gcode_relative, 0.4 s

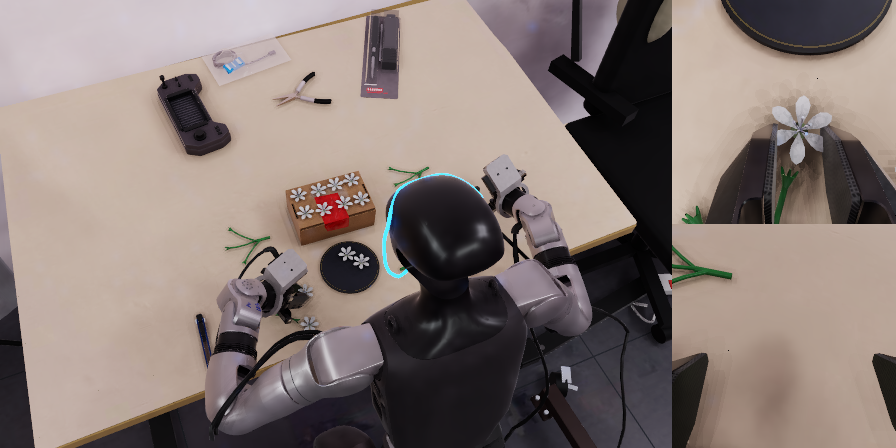R 336 -288 43, 91 13 -40, 22 -95 20, 82. L 240 120 15, 19 -68 -71, -96 -29 2, 22. Camera -301 267 1070, 52 -20 -83, -36 -93 0

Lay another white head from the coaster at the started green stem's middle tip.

T2 G91 G1 X0.1 Y0.5 Z0.0 A0.1 B0.0 C0.0 S11.7
